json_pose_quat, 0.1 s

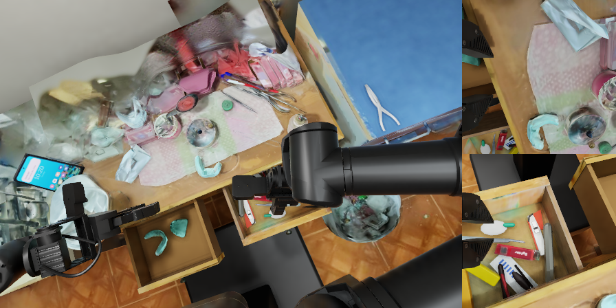R 166 -236 10, -18 23 -96, 93 -29 -24, 21. L 279 93 79, 9 -43 -90, -23 -89 40, 52. Camera 178 -237 769, 22 9 -97, -36 -92 -16
{"right": {"position": [0.166, -0.236, 0.010], "rotation": [0.147, -0.803, -0.577, 0.008], "gripper": 0.021}, "left": {"position": [0.279, 0.093, 0.079], "rotation": [0.213, 0.969, -0.105, 0.071], "gripper": 0.052}}

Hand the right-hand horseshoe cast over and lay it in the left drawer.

{"right": {"position": [0.174, -0.231, 0.018], "rotation": [0.156, -0.786, -0.598, 0.002], "gripper": 0.034}}
